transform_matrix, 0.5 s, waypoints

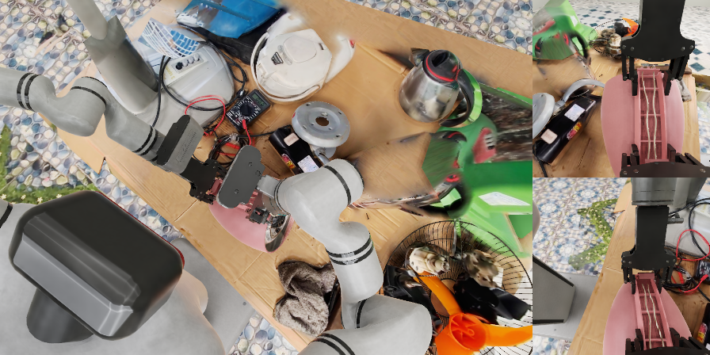R 259 -61 230, -6 32 -95, 98 18 0, 42. L 245 24 184, 11 -64 -76, -99 -17 0, 42. Camera 158 -155 960, 20 14 -97, 57 -83 0
right matrix: -0.165 0.985 -0.058 0.259 0.931 0.175 0.321 -0.061 0.326 -0.001 -0.945 0.230; gripper: 0.042
left matrix: 0.129 -0.985 0.112 0.245 -0.750 -0.171 -0.639 0.024 0.649 -0.002 -0.761 0.184; gripper: 0.042

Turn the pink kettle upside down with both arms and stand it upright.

right matrix: -0.181 0.982 -0.049 0.259 0.952 0.187 0.242 -0.034 0.247 -0.003 -0.969 0.237; gripper: 0.000
left matrix: 0.138 -0.982 0.131 0.247 -0.701 -0.190 -0.687 0.036 0.699 0.003 -0.715 0.174; gripper: 0.000
